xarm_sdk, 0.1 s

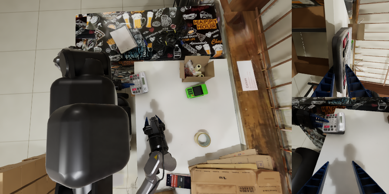R 226 19 115, -12 73 -67, 99 16 0, 52. L 110 258 14, 98 7 -19, 19 1 98, 21. Camera 190 3 1000, 1 16 -99, 100 -6 0
right.set_servo_cartesian([226.5, 19.1, 114.7, -179.9, -48.0, 99.3])
right.set_gripper_position(438)
left.set_servo_cartesian([109.6, 258.2, 13.5, 101.1, 0.0, 94.4])
left.set_gripper_position(176)

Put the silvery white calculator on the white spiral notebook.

right.set_servo_cartesian([226.3, 19.2, 114.6, -179.9, -48.0, 99.3])
right.set_gripper_position(434)
left.set_servo_cartesian([108.5, 258.1, 12.6, 101.1, 0.0, 94.4])
left.set_gripper_position(0)
